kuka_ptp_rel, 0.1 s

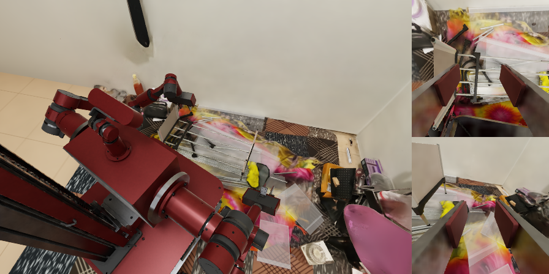R joints 73 -68 -83 -117 15 31 -10, 398 -427 256, 94 -1 -35, 10 -95 29, 36. L joints -127 -93 138 -105 -15 120 -72, 535 215 334, 28 0 -96, 28 -96 8, 56. Camera -117 -401 1295, 46 33 -82, 58 -82 0

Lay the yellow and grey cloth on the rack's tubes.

R: GRIP(35.3)
L: PTP_REL {A1 0.51, A2 0.56, A3 -4.95, A4 2.81, A5 2.58, A6 -3.31, A7 4.25}
L: GRIP(55.6)
